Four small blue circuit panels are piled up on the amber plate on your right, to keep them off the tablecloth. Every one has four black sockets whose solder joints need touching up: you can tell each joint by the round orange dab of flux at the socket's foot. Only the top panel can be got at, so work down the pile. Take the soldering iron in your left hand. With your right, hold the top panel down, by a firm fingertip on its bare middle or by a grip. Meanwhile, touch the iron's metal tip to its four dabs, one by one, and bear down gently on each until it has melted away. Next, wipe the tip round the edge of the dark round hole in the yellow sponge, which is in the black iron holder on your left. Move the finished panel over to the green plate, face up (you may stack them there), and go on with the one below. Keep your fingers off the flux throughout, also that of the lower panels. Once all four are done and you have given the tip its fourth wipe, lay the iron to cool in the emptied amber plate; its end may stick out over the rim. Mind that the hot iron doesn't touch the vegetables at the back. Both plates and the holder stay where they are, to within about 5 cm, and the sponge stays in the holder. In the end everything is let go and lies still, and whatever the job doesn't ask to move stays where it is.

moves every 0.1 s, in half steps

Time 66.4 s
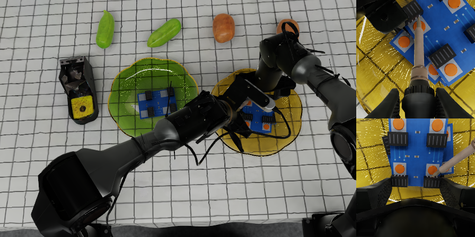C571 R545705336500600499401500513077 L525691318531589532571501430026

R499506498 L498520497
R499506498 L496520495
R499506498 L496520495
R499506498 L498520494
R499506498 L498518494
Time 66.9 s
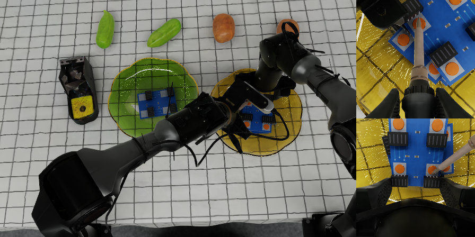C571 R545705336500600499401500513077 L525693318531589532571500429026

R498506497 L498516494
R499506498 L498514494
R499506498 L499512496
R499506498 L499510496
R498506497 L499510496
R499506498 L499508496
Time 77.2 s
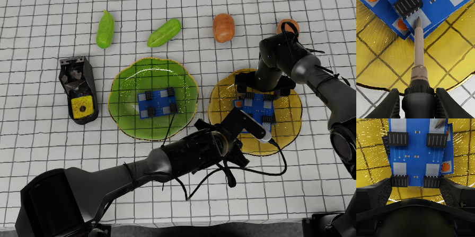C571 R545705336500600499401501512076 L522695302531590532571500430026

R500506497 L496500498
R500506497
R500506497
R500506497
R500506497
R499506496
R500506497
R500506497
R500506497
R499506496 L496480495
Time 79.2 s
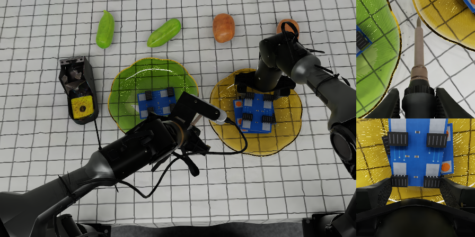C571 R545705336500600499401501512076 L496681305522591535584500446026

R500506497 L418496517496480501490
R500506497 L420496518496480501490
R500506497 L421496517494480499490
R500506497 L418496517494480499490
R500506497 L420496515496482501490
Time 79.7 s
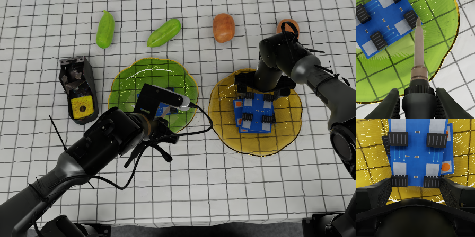C571 R545705336500600499401501512076 L478680309516592535592500460026

R500506497 L420496515496482501490
R500506497 L418496517496482501490
R500506497 L421496517497482500490
R499506496 L421498517497482500490
R500506497 L418498517496480501490
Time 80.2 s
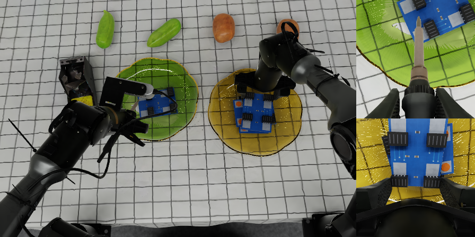C571 R545705336500600499401501512076 L460680313509593534597500474026

R500506497 L421498517496480501490
R499506496 L426496516494482499490
R499506496 L436496516497486500490
R500506497 L447494514499488498490
R500506497 L458494515499490498490
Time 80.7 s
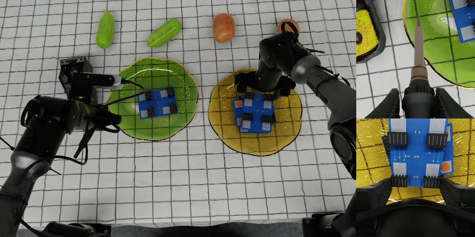C571 R545705336500600499401501512076 L445680315504595532599500487026

R500506497 L470494514499492498490
R500506497 L477492513
R500506497 L481494515502496499490
R500506497 L484494515
R500506497 L486496514499496498490
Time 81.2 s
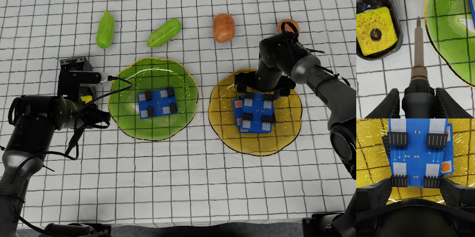C571 R545705336500600499401501512076 L439680315502595532600500492026

R500506497 L488496514
R500506497 L488496514499496498490
R500506497 L490496513
R500506497 L497494512
R500506497 L502494512
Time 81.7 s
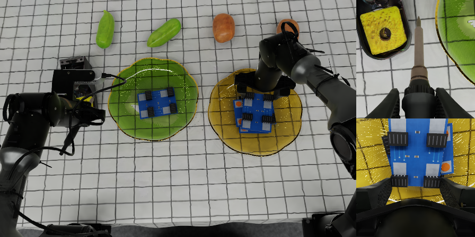C571 R545705336500600499401501512076 L436679316501595531600500494026

R499506496 L503496510
R500506497 L503496510
R500506497 L505496509
R500506497 L506496511
R499506496 L505498509
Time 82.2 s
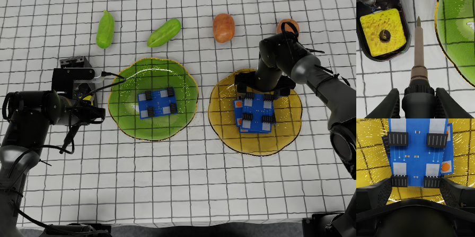C571 R545705336500600499401501512076 L436679317502595531600500494026

R500506497 L502498506
R500506497
R500506497
R500506497
R500506497
R499506496
R500506497 L488512502496496501490
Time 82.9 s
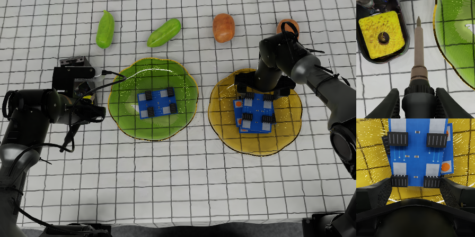C571 R545705336500600499401501512076 L437679317502595531600500494026

R499506496 L474522503490492500490
R499506496 L455540505480486501490
R500506497 L447552507476482502490
R500506497 L455556505480486501490
R500506497 L468556505487492500490
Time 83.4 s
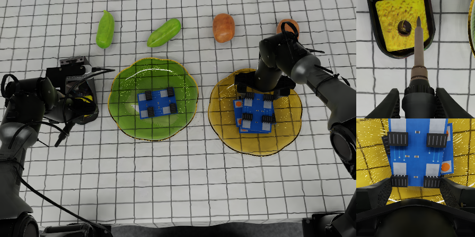C571 R545705336500600499401501512076 L429688319500598518600499503026

R500506497 L481544505
R499506496 L487538506
R500506497 L487530503
R500506497 L484526500
R500506497 L481520495
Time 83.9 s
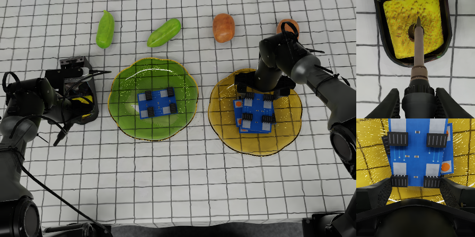C571 R545705336500600499401501512076 L425693320500598517600499504026

R500506497 L480516491
R500506497 L481512482
R499506496 L483512475
R499506496 L485512468
R500506497 L491510463
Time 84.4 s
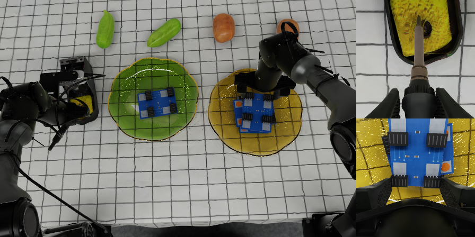C571 R545705336500600499401501512076 L423694319500598519600499503026

R500506497 L501508463
R500506497 L508508463
R499506496 L515510468
R500506497 L519510472
R500506497 L523506481
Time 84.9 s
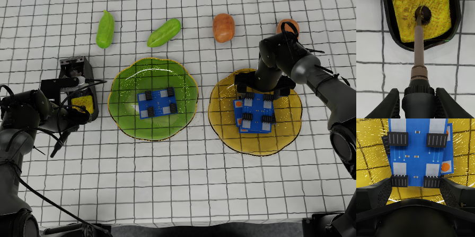C571 R545705336500600499401501512076 L425694315501598519600498505026

R500506497 L523506487
R500506497 L522506495
R500506497 L518504501
R499506496 L515504509
R500506497 L512506516
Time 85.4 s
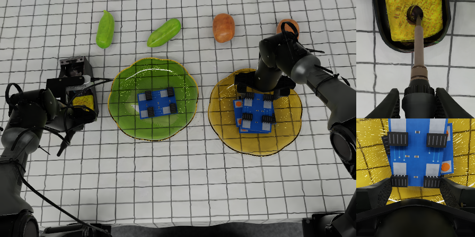C571 R545705336500600499401501512076 L427694316500598518600499506026

R500506497 L504506517
R500506497 L498506517
R500506497 L490504513
R500506497 L484504512
R500506497 L479504509
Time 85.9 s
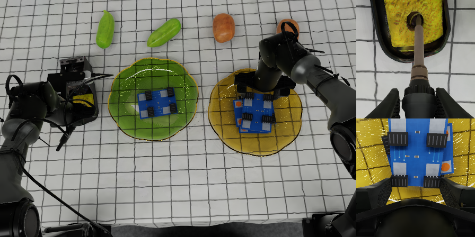C571 R545705336500600499401501512076 L426695319500599516600499504026

R500506497 L477504503
R500506497 L476504496
R500506497 L478502489
R500506497 L486502483
R500506497 L491502476
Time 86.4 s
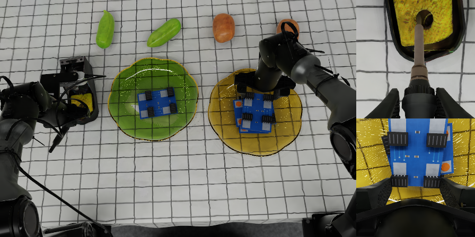C571 R545705336500600499401501512076 L423695318500599517600499503026

R499506496 L497502471
R500506497 L505502471
R500506497 L512504473
R499506496 L517504476
R500506497 L519500479
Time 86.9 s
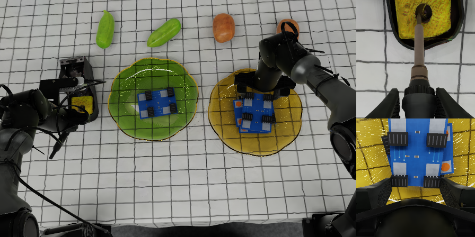C571 R545705336500600499401501512076 L424694315500598518600499504026

R500506497 L520496484
R500506497 L518478491
R500506497 L518464493
R500506497 L518438491
R500506497 L519418485
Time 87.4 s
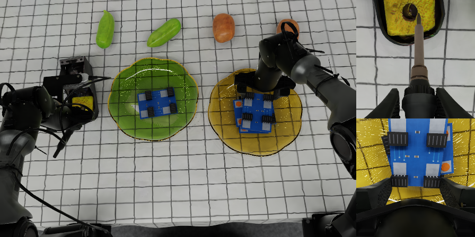C571 R545705336500600499401501512076 L428688314501598518600498505026

R500506497 L512438483
R500506497 L504466486
R499506496 L499490493
R500506497 L499494496
R500506497 L499494498
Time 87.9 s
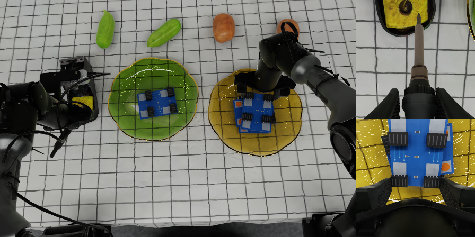C571 R545705336500600499401501512076 L429683313501599517600498505026

R499506496 L499494498
R500506497 L499496498
R500506497
R500506497
R500506497
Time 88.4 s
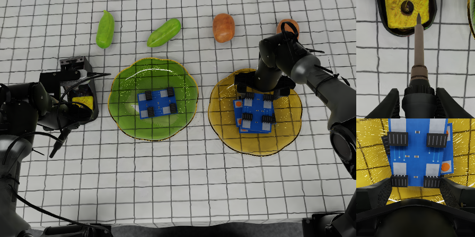C571 R545705336500600499401501512076 L429682312500599517600499504026

R500506497
R500506497
R500506497
R498484497
R495464497498504501490
R470456498500516503490
R446450503503528507490
R424456507506538511490
R414466508506544511490
